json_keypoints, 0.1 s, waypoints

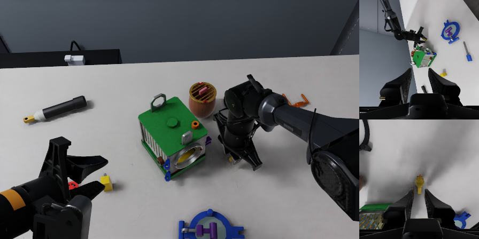R 370 -143 35, 1 -3 -100, -90 -44 0, 27. L 217 134 268, 60 -59 -54, -51 24 -83, 40. Camera -8 16 719, 59 -4 -81, -6 -100 0
{"right": {"points": [369.0, -139.4, 154.6, 391.5, -132.5, 34.6, 349.1, -153.3, 34.7]}, "left": {"points": [144.8, 204.8, 332.5, 201.3, 140.9, 242.8, 232.1, 126.8, 292.4]}}

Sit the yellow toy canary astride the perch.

{"right": {"points": [368.4, -140.5, 140.7, 389.5, -134.0, 20.4, 347.6, -154.5, 21.0]}, "left": {"points": [144.9, 204.4, 332.0, 201.7, 141.1, 242.1, 232.6, 126.7, 292.1]}}
